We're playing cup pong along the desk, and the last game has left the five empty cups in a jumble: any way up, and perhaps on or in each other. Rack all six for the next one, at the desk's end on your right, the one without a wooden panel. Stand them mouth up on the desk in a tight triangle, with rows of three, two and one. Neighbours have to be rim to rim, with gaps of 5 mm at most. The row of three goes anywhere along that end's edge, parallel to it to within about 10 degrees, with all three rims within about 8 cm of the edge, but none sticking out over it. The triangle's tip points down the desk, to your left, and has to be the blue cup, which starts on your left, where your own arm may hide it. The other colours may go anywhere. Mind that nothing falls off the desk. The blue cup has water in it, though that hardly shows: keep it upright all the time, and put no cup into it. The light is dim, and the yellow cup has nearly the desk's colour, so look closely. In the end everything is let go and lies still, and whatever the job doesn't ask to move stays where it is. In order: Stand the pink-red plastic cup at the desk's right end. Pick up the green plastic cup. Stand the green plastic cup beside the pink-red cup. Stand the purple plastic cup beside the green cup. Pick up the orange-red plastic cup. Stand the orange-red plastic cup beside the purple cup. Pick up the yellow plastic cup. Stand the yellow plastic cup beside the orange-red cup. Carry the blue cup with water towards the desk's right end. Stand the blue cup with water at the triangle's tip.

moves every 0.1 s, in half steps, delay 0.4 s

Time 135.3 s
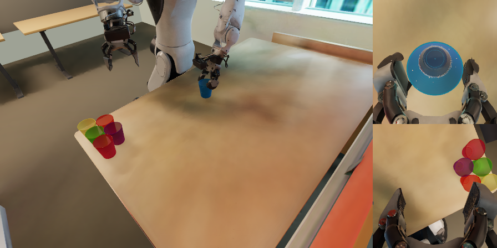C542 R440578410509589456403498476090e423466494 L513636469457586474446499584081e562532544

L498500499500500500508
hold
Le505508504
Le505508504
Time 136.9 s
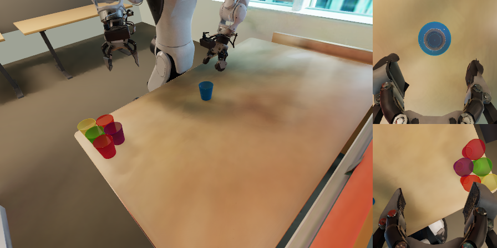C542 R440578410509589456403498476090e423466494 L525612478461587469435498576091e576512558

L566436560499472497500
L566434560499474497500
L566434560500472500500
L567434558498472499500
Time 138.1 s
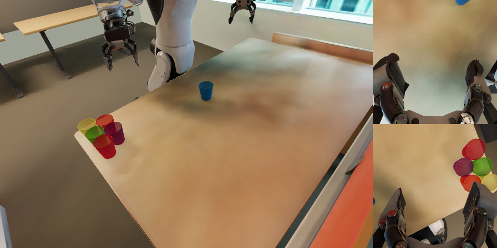C542 R440578410509589456403498476090e423466494 L561578510483587453405498531091e589494611

R509500499498498499500e503500499
R535506497496494501500e515500492
R572516499494490500500e535504482
R608530506491486501500e553508473
R632544521491480501500e568512468
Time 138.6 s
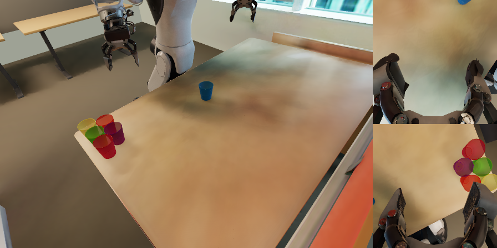C542 R440578410509589456403498476090e424466494 L562577511484587453404498529091e588494613

R650562544493476502500e578520463
R656578569495474503500e585528461
R659590597497472501500e589536460
R651596624502472501500e590544463
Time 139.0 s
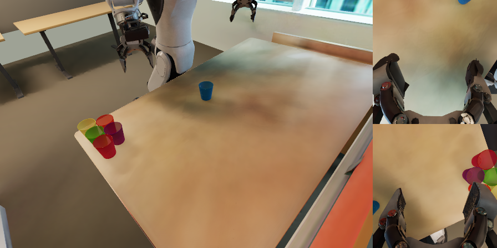C542 R456581410513586451405497469090e431467491 L562577511484587453404499530091e588494614

R632598647506472500500e589550466
R611592659507472498500e582554470
R589582662509474499500e573556476
R568568656511478499500e563554481
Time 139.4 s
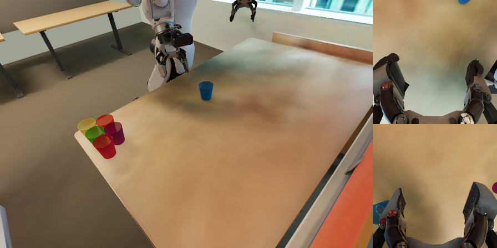C542 R487596424521584450411494454090e447473483 L562577511484587453404499530091e588494614

R549550637511482499500e551546487
R534534608509486499500e537536491
R518520565504490499500e523524495
R506508527e509510497
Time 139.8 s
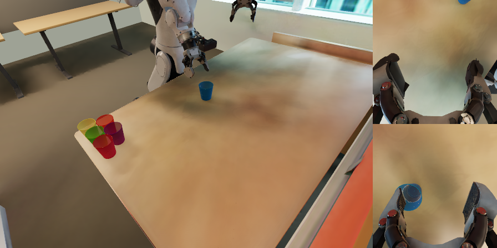C542 R509612453530585457421497439090e462483478 L562577511484587453404499530091e588494614

R501502504
hold
hold
hold
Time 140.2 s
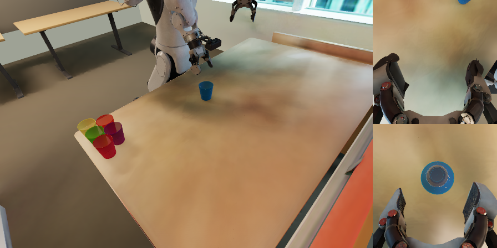C542 R515618471533587464426500433090e469489477 L562577511484587453404499530091e588494614

R499510497500500500505
R497518495500500500505
R499534491
R501544490
R503550492
R504550493
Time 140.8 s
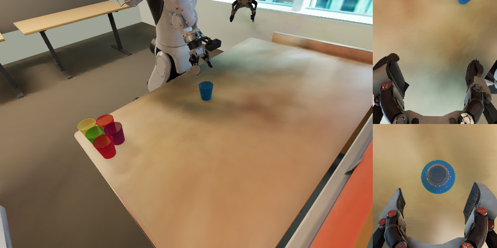C542 R514620472533587464426500432094e470492476 L562577511484587453404499530091e588494614

R507550492
R505548491
R504542493
R504536495
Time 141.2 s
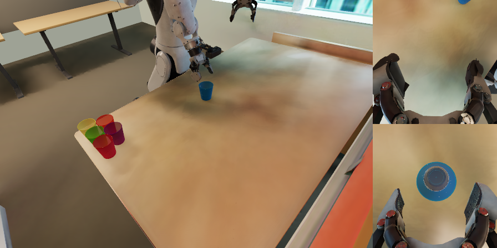C542 R515629470533587464426500432095e474499474 L562577511484587453404499530091e588494614

R503526497
R503518497
R503508499500500500493
R503502499500500500493
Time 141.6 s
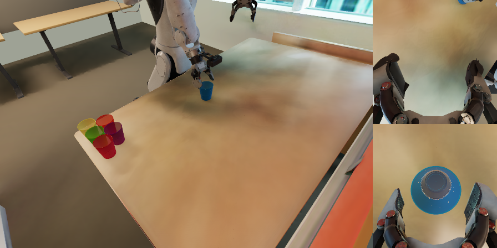C542 R516636469533587464426500433095e478505472 L562577511484587453404499530091e588494614

R503500499500500500486
R503500499501500498486
R500500500501500498486
R500500500500500500486
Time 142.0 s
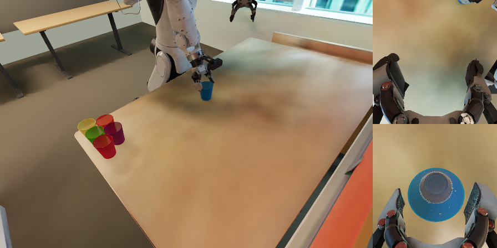C542 R516639468533587464426500433089e479508472 L562577511484587453404499530091e588494614

R500500500500500500493
R500500500500500500493
R500490500500500500493
R500480500
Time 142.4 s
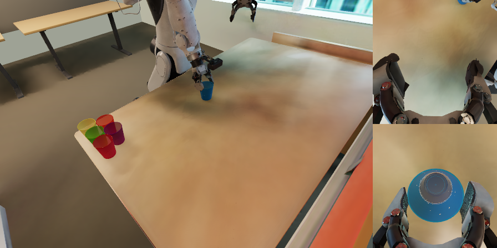C542 R516639468534587464426501433080e479508472 L562577511484587453404499530091e588494614

R503458499
R503442497
R503448497
R503462497
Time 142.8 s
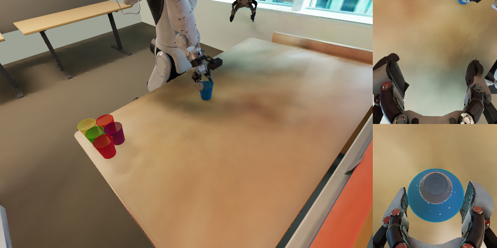C542 R516638468533587464426501432080e478506472 L562577511484587453404499530091e588494614

R503480499
R503490499
hold
hold
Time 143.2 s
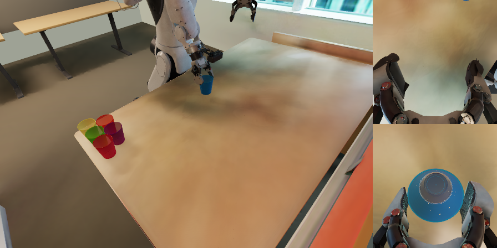C542 R516630468533587464426501432080e475500473 L562577511484587453404499530091e588494614

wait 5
R486498472498510499490e491498495
R442494407495538503490e466492480
R375490330492574504490e434486465
R306484286492602504490e403482455
R244482295494620500490e380484456
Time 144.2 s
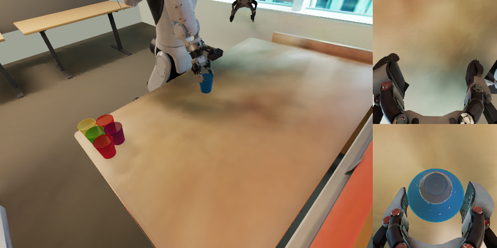C542 R516628468533587464425501433080e473498473 L562577511484587453404499530091e588494614

R332488383496574499490e422492474
R315496422498576499490e418498479
R261504439499602496490e396502478
R223510458499610497490e382510480
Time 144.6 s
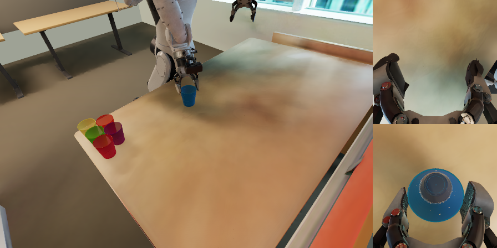C542 R486626435506586450401497484080e460496467 L562577511484587453404499530091e588494614

R289514499501584496490e404512489
R372512510501552498490e441510495
R450506504498522499490e475504498
R491500497
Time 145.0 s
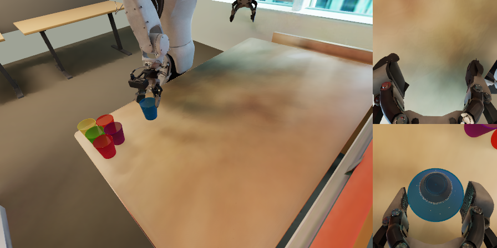C542 R442626420475586456412499548080e441495462 L562577511484587453404499530091e588494614

R499498496
hold
hold
hold
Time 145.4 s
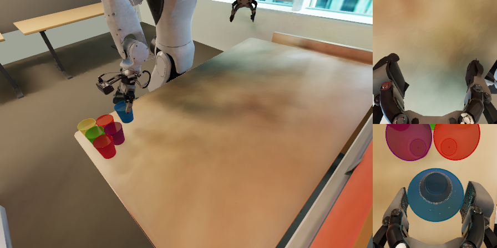C542 R419628421463587467432499573080e430497460 L562577511484587453404499530091e588494614

hold
R497506497
R496514494
R491528491
R489536490
R489538490
R490538492
R491532495
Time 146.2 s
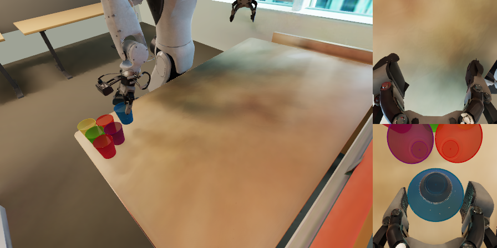C542 R419629420463586466432500574080e430498460 L562577511484587453404499530091e588494614

R494526500
R496518501
R498514499
R498508499501498498514
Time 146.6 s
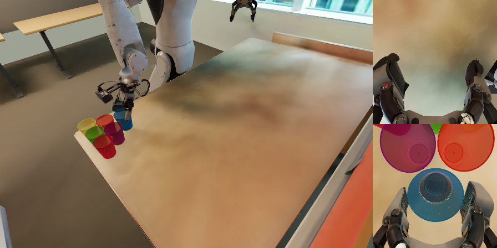C542 R417636417463586466432500574080e430504457 L562577511484587453404499530091e588494614

R499504502501498498511
R499502504502500501508
R501502504
hold
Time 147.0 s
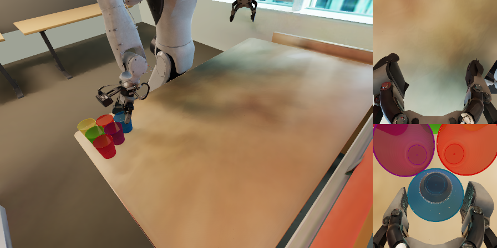C542 R416639416463586466432500573081e430507456 L562577511484587453404499530091e588494614

hold
R503486505
R506472508
R511438510
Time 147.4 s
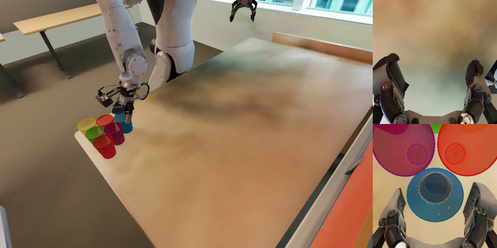C542 R416639417463587466432500573091e430507456 L562577511484587453404499530091e588494614

R515414511
R503408492
R486414479
R470438469
R468464468
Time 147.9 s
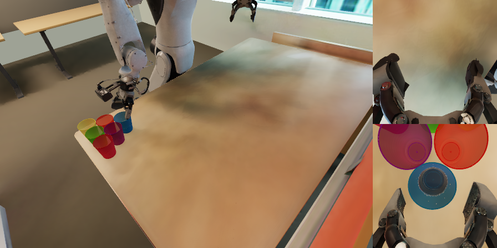C542 R417631419463587467432499573091e429501459 L562577511484587453404499530091e588494614

R471478473
R478484478
R483488482
R485490487
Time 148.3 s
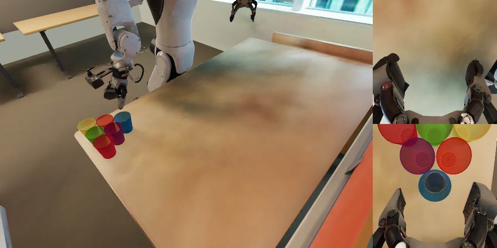C542 R414617415463587466432500573091e427489465 L562577511484587453404499530091e588494614

R489492490
R491494491
R491494491
R489494490
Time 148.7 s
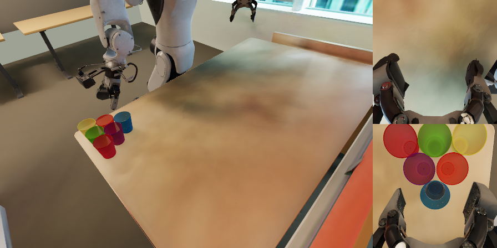C542 R409614411463587466432500573091e426488467 L562577511484587453404499530091e588494614

R488494492
R492496493
R497498497
hold
